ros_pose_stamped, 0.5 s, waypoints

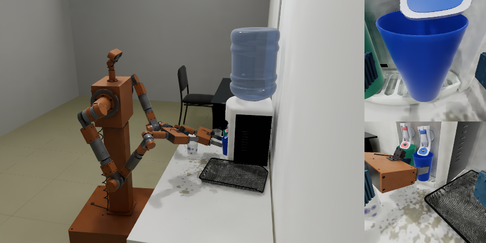R 508 -211 210, 77 60 -24, 61 -79 0, 88. L 682 -34 105, 96 -8 -28, -9 -100 0, 87. Base. Camera 643 -1913 922, -10 93 -34, 99 11 0
right_pose: {position: {x: 0.5082, y: -0.2113, z: 0.2103}, orientation: {x: -0.744, y: -0.257, z: -0.584, w: 0.199}}
right_gripper: {position: 0.0880}
left_pose: {position: {x: 0.6816, y: -0.0342, z: 0.1054}, orientation: {x: 0.801, y: -0.036, z: 0.598, w: 0.025}}
left_gripper: {position: 0.0870}
base: {forward: 0.0000, left: 0.0000, turn_left: 0.000}

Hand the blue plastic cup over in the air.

right_pose: {position: {x: 0.5080, y: -0.2113, z: 0.2105}, orientation: {x: -0.744, y: -0.257, z: -0.584, w: 0.199}}
left_pose: {position: {x: 0.7209, y: -0.0393, z: 0.0942}, orientation: {x: 0.807, y: -0.036, z: 0.589, w: 0.026}}
left_gripper: {position: 0.0841}
base: {forward: -0.0002, left: -0.0003, turn_left: 0.000}
